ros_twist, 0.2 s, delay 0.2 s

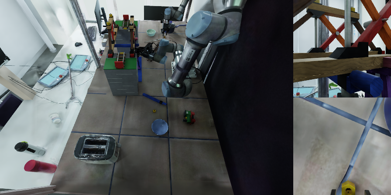R 193 -675 42, -1 1 -100, -92 -39 0, 46. L 542 81 308, 90 -44 1, -44 -90 0, 20. Camera 384 1118 1019, 2 -57 -82, -100 -5 1

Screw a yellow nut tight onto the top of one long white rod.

right_twist: {linear: {x: 0.002, y: 0.000, z: -0.021}, angular: {x: 0.00, y: 0.00, z: 0.00}}
right_gripper: {position: 0.046}
left_twist: {linear: {x: 0.000, y: 0.000, z: 0.000}, angular: {x: 0.00, y: 0.00, z: 0.00}}
left_gripper: {position: 0.000}
